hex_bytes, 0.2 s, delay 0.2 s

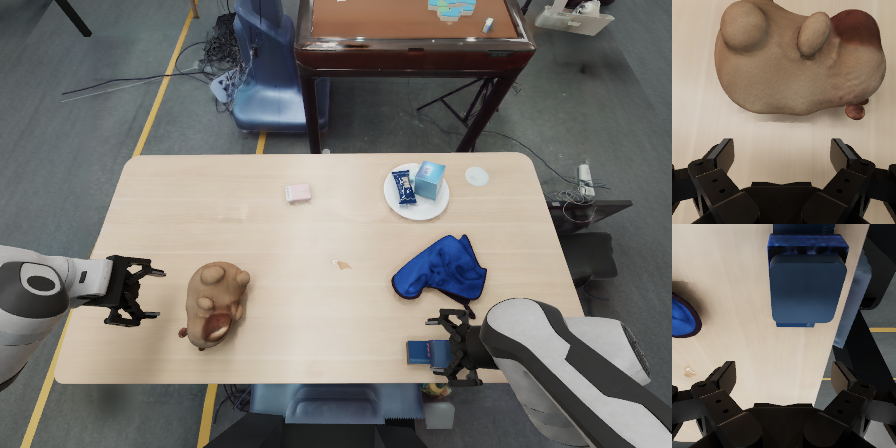R 205 675 -4, -55 84 1, -2 0 -100, 85. L -430 674 108, 37 93 3, 8 0 -100, 85. Camera 794, -1 92 39, 100 1 0

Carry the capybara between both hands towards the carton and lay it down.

76B7CF85A81A8178090007FA7FA8007F37F882D004
